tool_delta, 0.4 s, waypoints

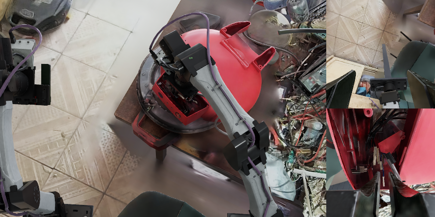R 78 1138 474, -6 99 16, 71 -6 70, 14. L -343 1000 413, 6 90 43, 100 -3 -8, 87. Camera 1306, 0 94 35, 100 0 0

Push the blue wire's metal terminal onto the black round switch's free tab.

R493498505502495500499 L500500500
